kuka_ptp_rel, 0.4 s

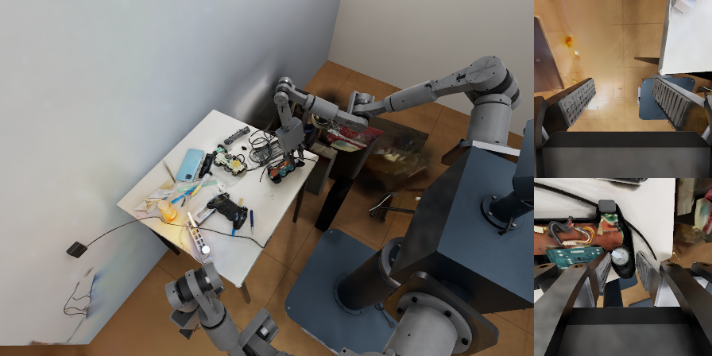R joints -44 96 93 -69 13 124 39, 451 -206 42, -25 -8 -97, -30 -94 15, 35. L joints 42 91 -99 -107 -23 150 -28, 382 437 132, 0 0 -100, -2 -100 0, 75. Camera 204 408 989, 28 -43 -86, -84 -55 0

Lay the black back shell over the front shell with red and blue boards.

R: PTP_REL {A1 4.01, A2 2.40, A3 3.62, A4 -2.02, A5 -0.33, A6 3.83, A7 7.01}
R: GRIP(54.0)
L: PTP_REL {A1 -3.25, A2 1.95, A3 7.68, A4 2.31, A5 -4.58, A6 -5.89, A7 9.63}
L: GRIP(54.3)
